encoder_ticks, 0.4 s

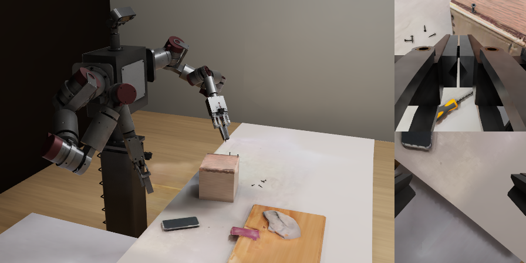R joints 136 -27 -88 -122 84 131 12, 313 -470 204, 29 -1 -96, 63 -75 20, 82. L joints 35 59 -25 -123 -35 76 -48, 417 136 200, 45 -50 -74, -75 -66 -1, 2. Camera 933 -1681 912, -32 88 -34, 94 34 0
3596,1740,1050,655,3006,3533,2184,82,2445,2718,1769,652,1655,2913,1500,2

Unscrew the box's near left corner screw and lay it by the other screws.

3596,1740,1050,655,3006,3533,2184,82,2445,2730,1762,675,1656,2901,1517,0
